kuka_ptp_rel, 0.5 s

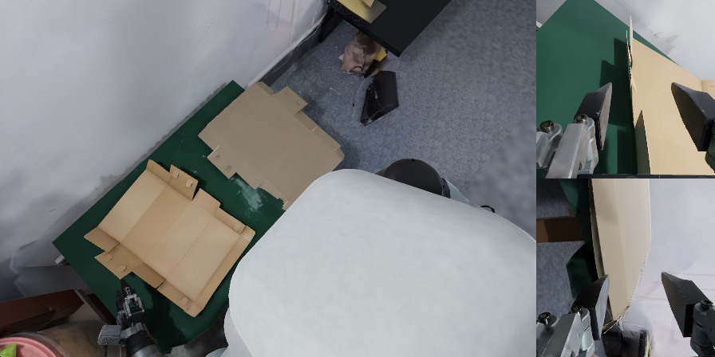R joints -147 76 36 107 -71 2 57, 87 -318 311, 98 -6 -18, 18 -4 98, 45. L joints 119 -72 -65 -125 -69 21 15, 338 364 374, 92 -17 -35, 9 -79 61, 48. Camera 95 24 1194, 19 -20 -96, -73 -68 0

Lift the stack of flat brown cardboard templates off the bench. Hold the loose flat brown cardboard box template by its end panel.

R: PTP_REL {A1 1.86, A2 -1.68, A3 -1.92, A4 -3.42, A5 -0.67, A6 -1.73, A7 3.85}
R: GRIP(44.4)
L: PTP_REL {A1 0.31, A2 0.62, A3 1.41, A4 0.62, A5 -1.36, A6 -1.28, A7 -0.90}
L: GRIP(48.2)
